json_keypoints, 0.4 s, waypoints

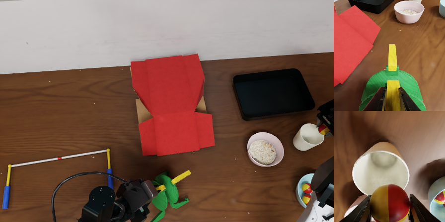R 367 -492 142, 0 0 -100, -92 -38 0, 33. L 221 29 157, 45 -78 -44, -87 -50 -1, 11. Camera 69 3 896, 47 -3 -88, -8 -100 -1
{"right": {"points": [367.3, -491.9, 261.9, 391.7, -482.0, 141.9, 343.1, -502.3, 141.9]}, "left": {"points": [166.7, 122.7, 209.1, 207.1, 21.3, 156.7, 234.4, 37.0, 156.9]}}

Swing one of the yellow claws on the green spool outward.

{"right": {"points": [374.1, -489.9, 261.0, 393.7, -481.6, 141.1, 355.5, -498.0, 140.9]}, "left": {"points": [168.8, 122.3, 210.0, 215.9, 24.5, 157.9, 233.1, 34.8, 157.9]}}
